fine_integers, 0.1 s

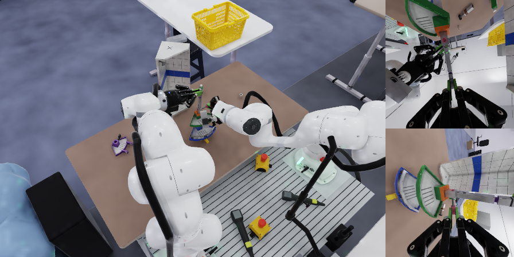R 410 -40 204, 87 -12 -49, 48 -8 87, 12. L 427 25 319, -14 -98 -17, 99 -15 3, 12. Camera -274 578 1171, 50 -38 -78, -60 -80 0
41025,-3960,20365,16645,14403,8579,1248,42734,2454,31865,14620,12279,-11969,1177

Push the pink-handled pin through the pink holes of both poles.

41185,-3443,20372,16663,14400,8542,2,42726,2443,31852,14606,12271,-11974,0
